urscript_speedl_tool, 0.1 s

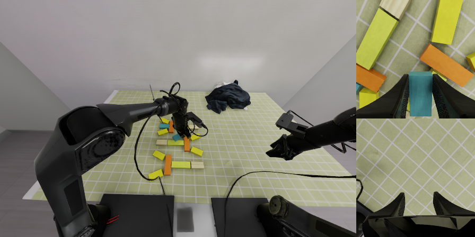R 394 387 188, -16 97 18, 76 1 65, 45. L 22 452 310, 9 99 6, 55 0 -84, 28. Camera 504, 1 73 68, 100 -1 0

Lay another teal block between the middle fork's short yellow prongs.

speedl(in_tool([0.000, 0.000, 0.000, 0.00, 0.00, 0.00]), a=5) # right
rq_move(138) # right
speedl(in_tool([0.095, 0.097, 0.018, -0.03, 0.05, 0.51]), a=5) # left
rq_move(255) # left
